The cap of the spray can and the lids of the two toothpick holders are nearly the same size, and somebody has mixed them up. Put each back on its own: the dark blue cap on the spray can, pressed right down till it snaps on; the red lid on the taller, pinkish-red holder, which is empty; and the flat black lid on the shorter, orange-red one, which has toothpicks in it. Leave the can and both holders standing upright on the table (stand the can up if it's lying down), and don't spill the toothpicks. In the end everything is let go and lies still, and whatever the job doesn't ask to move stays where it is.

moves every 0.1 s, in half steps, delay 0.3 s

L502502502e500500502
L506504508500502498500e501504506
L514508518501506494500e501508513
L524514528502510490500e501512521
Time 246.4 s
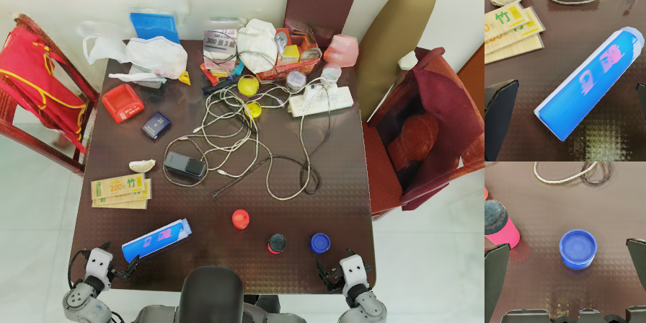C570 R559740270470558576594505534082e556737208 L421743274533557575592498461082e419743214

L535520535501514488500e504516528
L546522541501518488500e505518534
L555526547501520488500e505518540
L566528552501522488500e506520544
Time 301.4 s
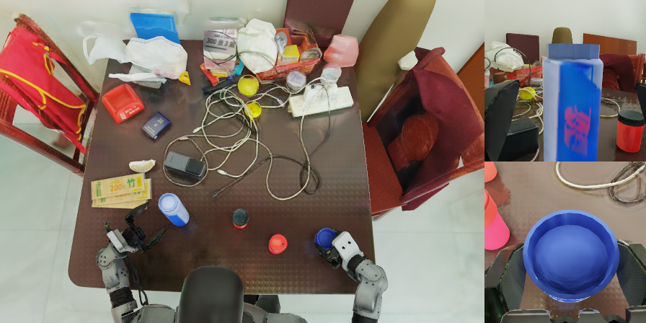C570 R558752284448557564578500563056e563728212 L442736295574466559562500422080e427753226

R493498511503506515490e497514505
R486498524506512530490e491528514
R476500536506516546490e485542523
R461502545506516563490e478552534
R445498555505514579490e469560546
R424494565502508591490e462562559
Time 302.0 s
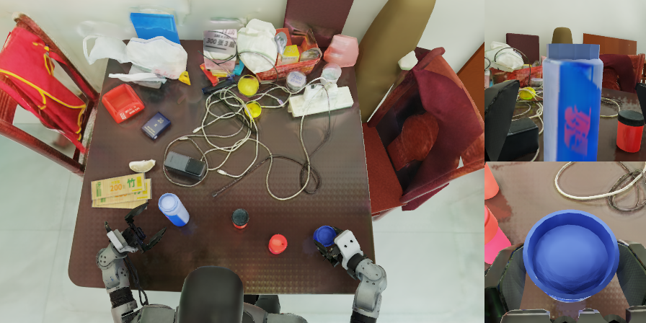C570 R556751287445549568580507560056e562731214 L442736295574466559562500422080e427753226

R398486571496498600490e453560573
R371472573493484605490e444554586
R345454568490468606490e433546596
R323434557489452602490e424532602
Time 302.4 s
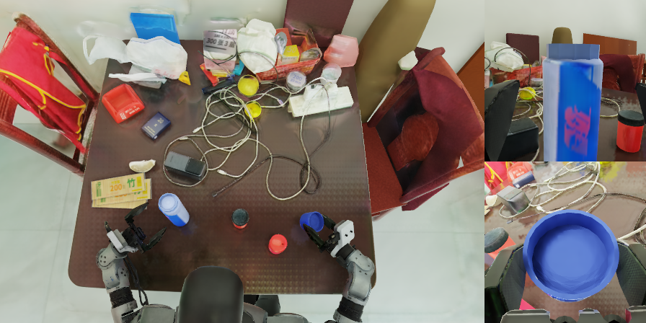C570 R547750298435516575573542554056e556741223 L442736295574466559562500422080e427753226

R305414536489436596490e418516602
R295394511489424588490e412500599
R294380485489414575490e410486592
R303374456492408564490e409474584
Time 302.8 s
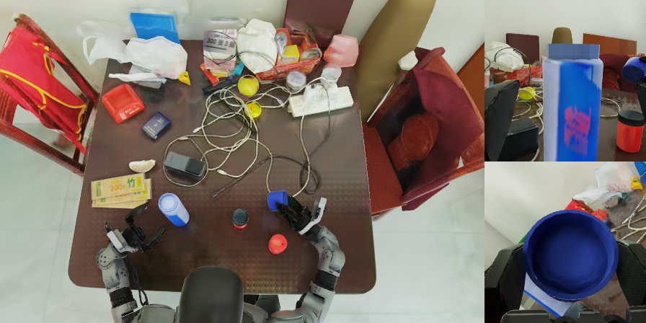C570 R521740310427473562523576561056e544749240 L442736295574466559562500422080e427753226

R321376431497406551490e412466571
R341384413499410539490e418462555
R368398405502418527490e427460543
R394416406504430517490e438464529
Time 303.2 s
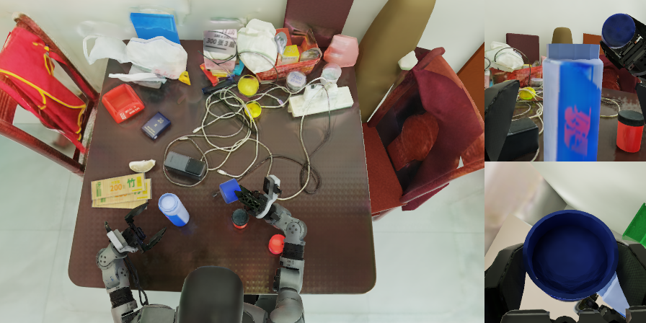C570 R488720310426439529459575553056e529747255 L442736295574466559562500422080e427753226

R422438419506444512490e452470520
R446460439505462505490e468480513
R466478460506478501490e482488506
R477488472506488499490
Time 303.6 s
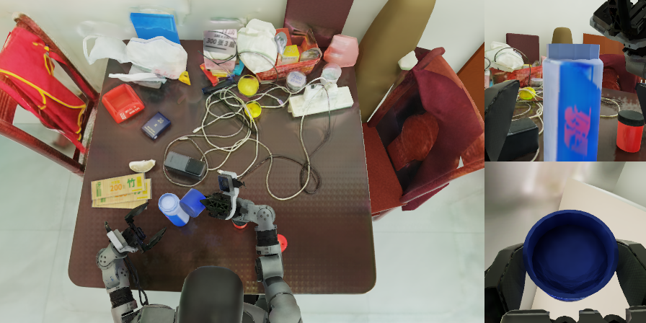C570 R468703297433426498429564528056e518741263 L442736295574466559562500422080e427753226

R481490477507490497490
R482490480507490497490
R482490480507492497490
R482490480506492499490
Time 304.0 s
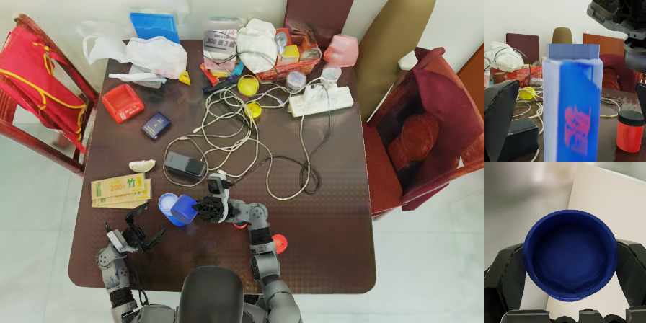C570 R465701294435425492425563522056e515740264 L442736295574466559562500422080e427753226

R487494485504494499490
R492496490
R497496495
hold
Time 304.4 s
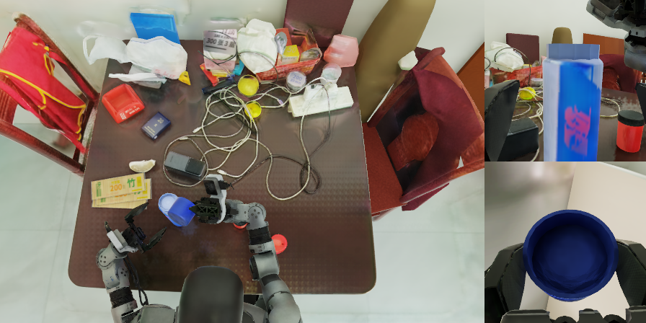C570 R464700292434425489425563521056e515739264 L442736295574466559562500422080e427753226

hold
L508476500513500505500e502502509
L530418494550504515500e505506532
L557352476595504532500e509506559
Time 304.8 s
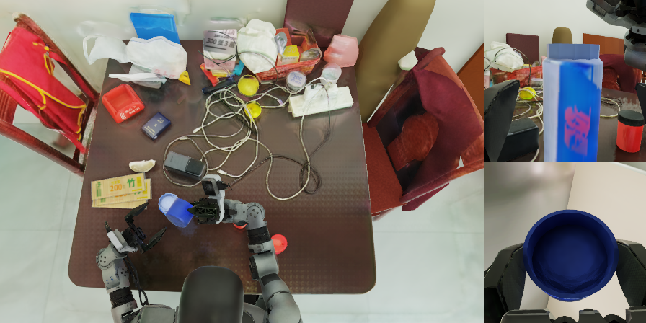C570 R463699292434425488425563520056e514739264 L442736295574466559562500422080e427753227

L572324444624502540500e512504576
L571344422625500538500e512500572
L553398430592498527500e511498554
L527456461548498515500e505498526
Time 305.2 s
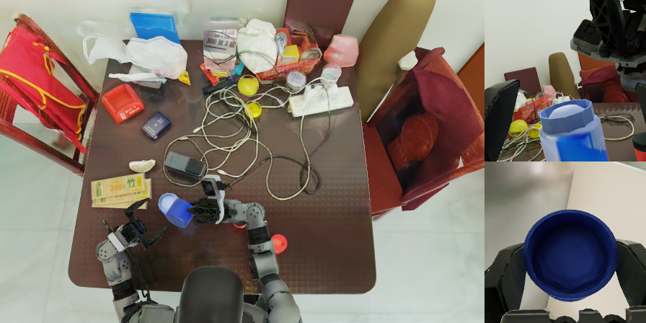C570 R463699291434426488425563520056e514739264 L448720294579456542559534426080e427753233

L511488486515498505500
L504498499
hold
hold
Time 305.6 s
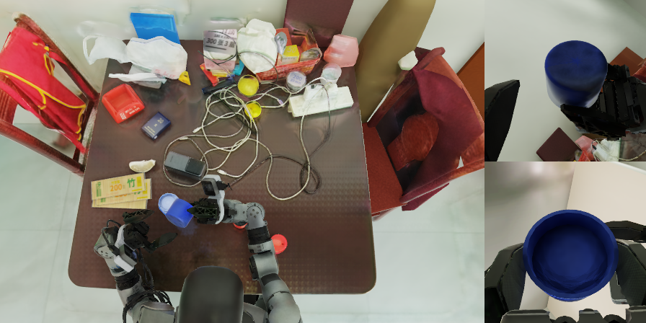C570 R463699291434426488425563520056e514739264 L455703284586452519551572453080e429753241

hold
L509498504
L517494506
L521492507
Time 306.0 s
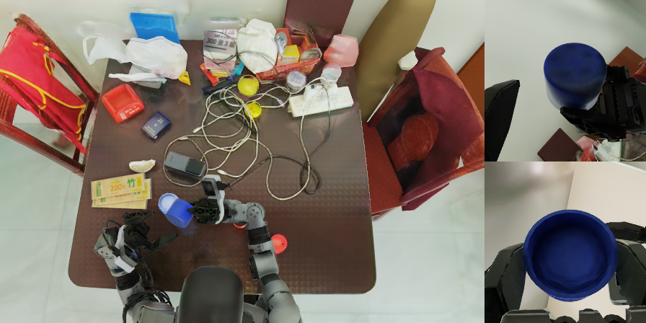C570 R463699291434426488425563520056e514739264 L456703284586452519551573454080e429753242

L521492509
L517492508
L515494507
L515494505
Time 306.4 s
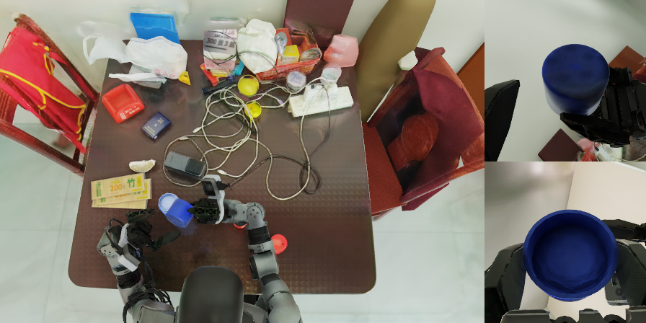C570 R463699291434426488425563520056e514739264 L458702285586453519551573455080e429753243

L515494505
L513494505
L511496505
L509496504
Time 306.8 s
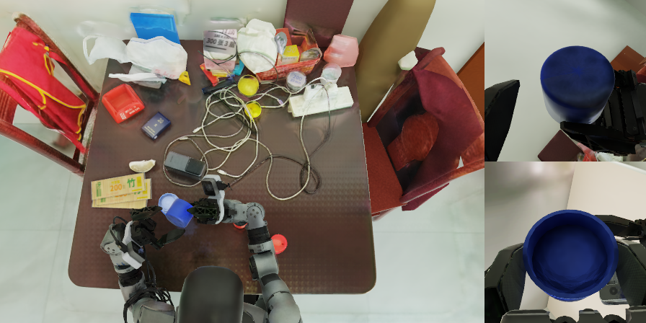C570 R463699291434426488425563520056e514739264 L460701286586453519550573455080e429753244

L509496504
L509496504
L509496504
L509496504
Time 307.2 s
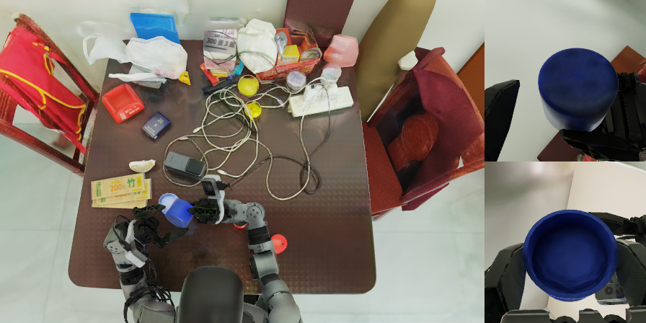C570 R463699291434426488425563520056e514739264 L462700287586453519550573454080e430753245

L506498501
L506498501
L506498501
L507496504
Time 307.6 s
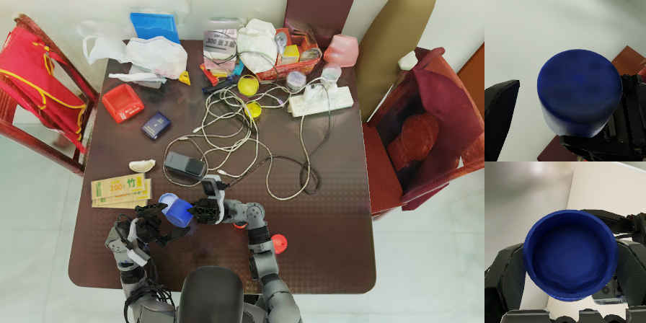C570 R463699291434426488425563520056e514739264 L463699287586453519550573454080e430752246

L507496504
L508496502
L508498502500500500494
L508496502500500500494
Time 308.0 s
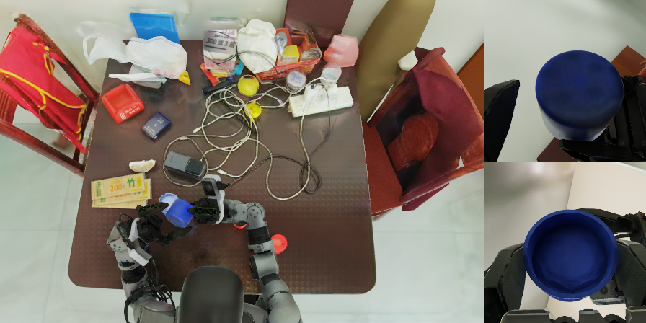C570 R463699291434426488425563520056e514739264 L464699288586453519550573454080e430752246

L505496503
L504498501498502498493
L502500500498502498493
hold
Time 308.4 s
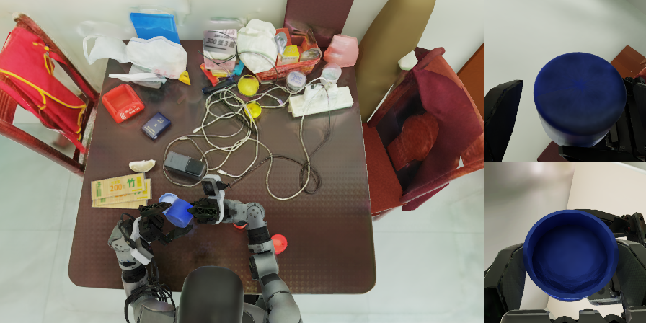C570 R463699291434426488425563520056e514739264 L465699288586453520550574455076e430752247

hold
hold
hold
L500500500500500500460
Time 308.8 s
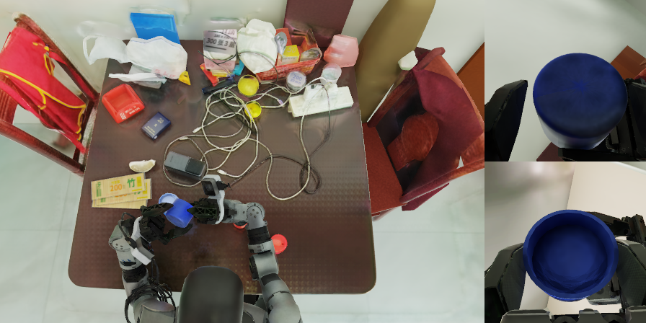C570 R463699291434426488425563520056e514739264 L466698288586453520550573454069e430752247

L500500500500500500460
L500500500500500500460
L502500500500500502460
L502500500500500502460
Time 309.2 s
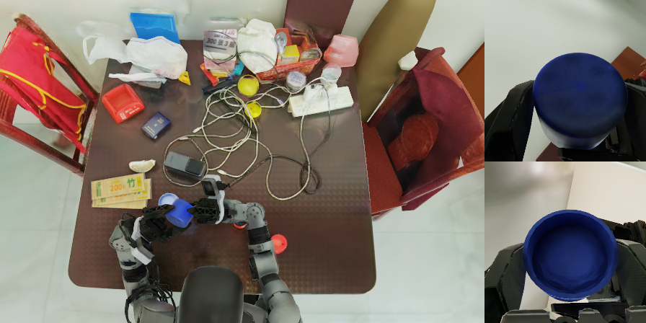C570 R463699291434426488425563520056e514739264 L465698288586452520551573454053e431752247

L500500500500500502460
hold
hold
hold
